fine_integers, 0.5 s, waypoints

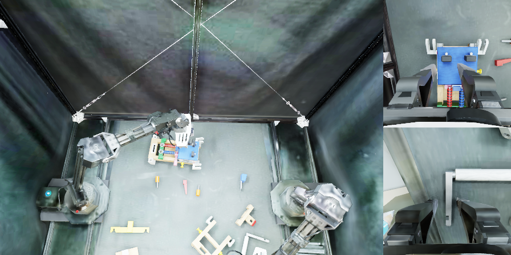R -266 -257 21, 0 4 -100, 96 -29 -1, 29. L 254 0 144, -2 -27 -96, -100 9 0, 35. Camera -215 28 1236, 44 -2 -90, 1 -100 3
-26646,-25704,2129,-24915,-18572,-448,2858,25400,37,14368,19709,-21631,2758,3486

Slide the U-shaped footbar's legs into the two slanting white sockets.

-26348,-25757,1361,-25080,-18550,-499,2490,25400,37,14364,19712,-21619,2771,3582
